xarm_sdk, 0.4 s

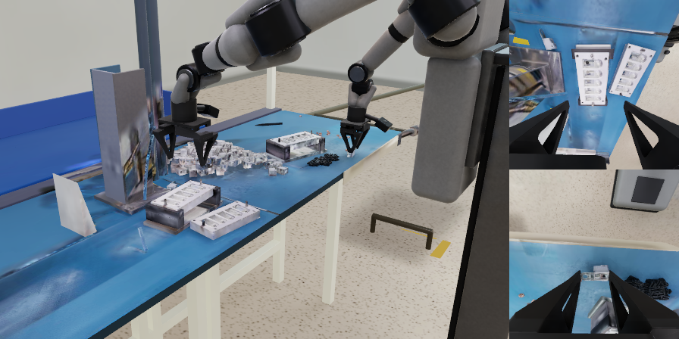R 373 -375 27, 2 0 -100, -10 100 0, 43. L 491 249 146, 0 0 -100, -99 -12 0, 89. Camera -277 1014 537, 56 -75 -36, -80 -60 1
right.set_servo_cartesian([373.0, -374.8, 27.2, -180.0, 1.0, -174.4])
right.set_gripper_position(410)
left.set_servo_cartesian([490.8, 249.3, 145.9, -179.9, 0.0, -83.3])
left.set_gripper_position(845)

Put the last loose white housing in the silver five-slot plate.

right.set_servo_cartesian([376.7, -369.2, 41.7, -179.4, 0.9, -179.1])
right.set_gripper_position(307)
left.set_servo_cartesian([490.8, 249.3, 145.9, -180.0, 0.0, -83.4])
left.set_gripper_position(843)
